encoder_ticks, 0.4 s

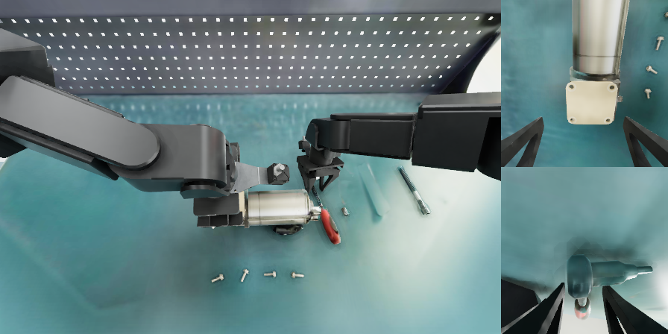R joints -59 25 101 -74 -99 -34 75, 477 -151 19, -46 0 -89, 21 -97 -12, 40. L joints 78 -30 -113 132 54 22 -75, 386 70 201, 22 -7 -97, -98 -5 -21, 84. Torso joints 12. Base. Camera 217 26 578, 51 0 -86, -1 -100 0
1374,2338,3196,1206,916,1664,2898,40,2937,1710,762,3547,2668,2304,1192,84,12,0,0,2048

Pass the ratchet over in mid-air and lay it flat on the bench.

1374,2338,3196,1206,914,1664,2898,40,2936,1710,760,3559,2669,2304,1195,84,12,0,0,2048
